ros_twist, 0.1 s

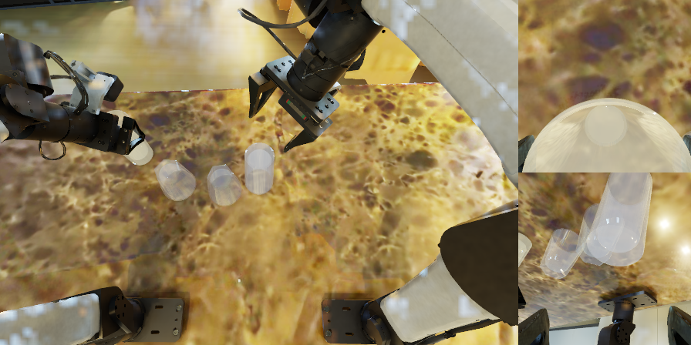R 290 -30 214, -16 44 -89, -68 -70 -22, 76. L 347 281 110, 46 -13 -88, -26 -96 0, 91. Camera 68 -8 544, 40 0 -92, 1 -100 1

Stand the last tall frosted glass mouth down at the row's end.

right_twist: {linear: {x: 0.000, y: 0.000, z: 0.000}, angular: {x: 0.00, y: 0.00, z: 0.00}}
right_gripper: {position: 0.076}
left_twist: {linear: {x: 0.000, y: 0.000, z: 0.000}, angular: {x: 0.00, y: 0.00, z: 0.00}}
left_gripper: {position: 0.084}
